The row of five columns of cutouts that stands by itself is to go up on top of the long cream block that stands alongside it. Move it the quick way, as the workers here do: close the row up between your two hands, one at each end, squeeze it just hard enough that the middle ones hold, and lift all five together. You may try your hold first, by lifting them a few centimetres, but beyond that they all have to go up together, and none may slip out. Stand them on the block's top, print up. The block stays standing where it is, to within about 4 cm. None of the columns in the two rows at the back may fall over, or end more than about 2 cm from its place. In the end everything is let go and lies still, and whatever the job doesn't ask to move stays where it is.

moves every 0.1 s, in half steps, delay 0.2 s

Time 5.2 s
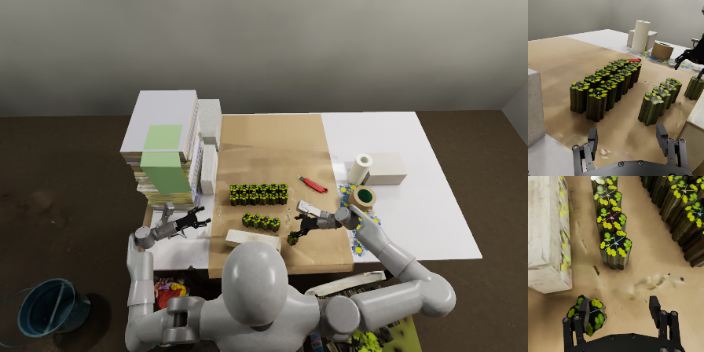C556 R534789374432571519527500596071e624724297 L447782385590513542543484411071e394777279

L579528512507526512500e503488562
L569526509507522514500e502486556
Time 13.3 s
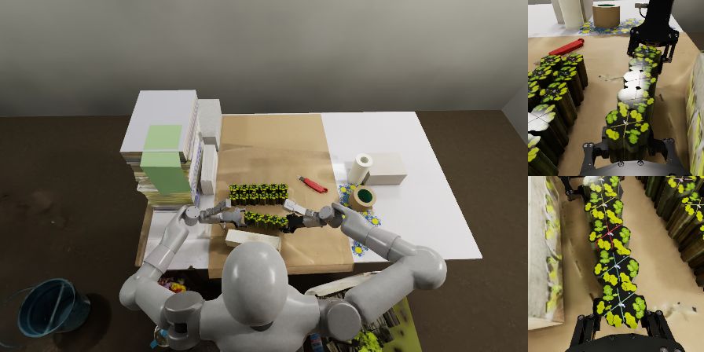C556 R521795379433572519528500596042e616713313 L487793385594531513513500401041e392764305

R494494500 L504496498
R494496500 L504498496
R496496500 L504498496
R496498498 L504500496
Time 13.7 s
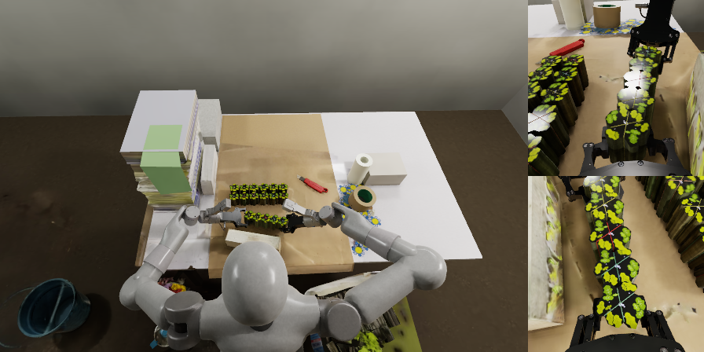C556 R521795379433572519528500596042e616713313 L487793384594531513513500401041e392764305

R496498498 L504500496
R496498500 L504500496
R496498500 L504500496
R496498498 L504500496
R496498498 L504500496
R496498500 L504500496
R496498500 L504500496
R496498498 L504500496
R496486498 L504488496
R496474496 L504476494
R494468496 L501468492
R494468494 L501470492
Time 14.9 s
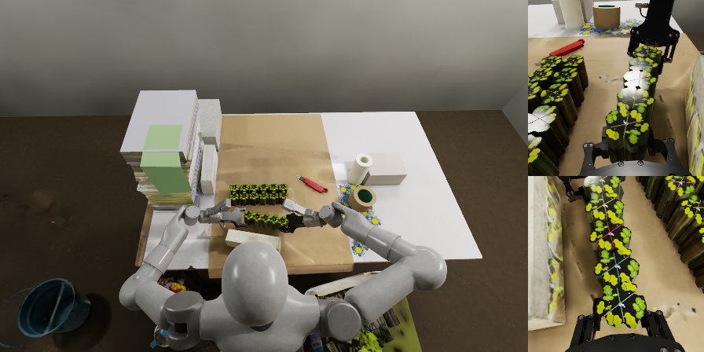C556 R521793378433572519528500596042e616713312 L487791384594532513513500401041e392764304

R493468492 L501470492
R493468492e509508485 L499470490
